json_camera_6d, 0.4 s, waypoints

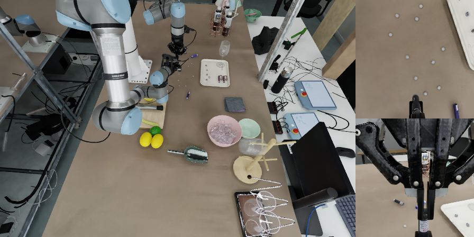R -6 -377 1276, 39 -51 77, 91 34 -23, 12. L -3 -409 1235, 0 57 82, 91 35 -24, 7. Camera 1011, 0 -57 -82
{"right": {"position": [-0.006, -0.377, 1.276], "rotation": [0.146, -0.791, -0.594, 0.910, 0.343, -0.234], "gripper": 0.012}, "left": {"position": [-0.003, -0.409, 1.235], "rotation": [0.420, -0.746, 0.517, 0.908, 0.347, -0.236], "gripper": 0.007}}

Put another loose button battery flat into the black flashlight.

{"right": {"position": [-0.006, -0.377, 1.276], "rotation": [0.145, -0.791, -0.594, 0.910, 0.343, -0.234], "gripper": 0.000}, "left": {"position": [-0.005, -0.408, 1.238], "rotation": [0.419, -0.748, 0.515, 0.908, 0.348, -0.234], "gripper": 0.000}}
